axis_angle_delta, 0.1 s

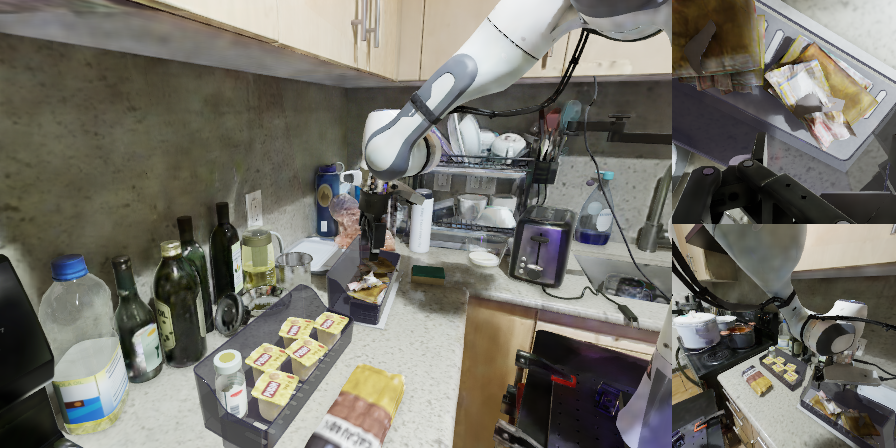R 583 -162 143, 9 0 -100, -68 73 -6, 87. Camera 200 578 487, 52 -80 -31, -84 -55 1

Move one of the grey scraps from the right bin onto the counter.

position: 0.7 -0.4 -0.7; rotation: 0.63 -0.11 0.77 1.7; gripper: 8.8
